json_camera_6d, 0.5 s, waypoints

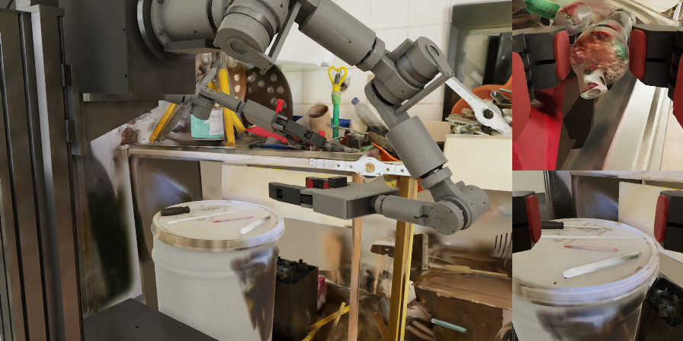R 100 45 1147, -55 -10 83, 83 -9 55, 106. L 223 -91 1462, 89 43 -16, -14 -7 -99, 60. Camera 218, 1 -98 -18
{"right": {"position": [0.100, 0.045, 1.147], "rotation": [-0.026, -0.991, -0.132, 0.833, -0.094, 0.546], "gripper": 0.106}, "left": {"position": [0.223, -0.091, 1.462], "rotation": [0.438, -0.899, 0.000, -0.145, -0.070, -0.987], "gripper": 0.060}}

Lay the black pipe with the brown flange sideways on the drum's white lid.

{"right": {"position": [0.101, 0.048, 1.149], "rotation": [-0.035, -0.991, -0.131, 0.834, -0.101, 0.542], "gripper": 0.106}, "left": {"position": [0.223, -0.097, 1.463], "rotation": [0.441, -0.897, 0.000, -0.142, -0.070, -0.987], "gripper": 0.008}}
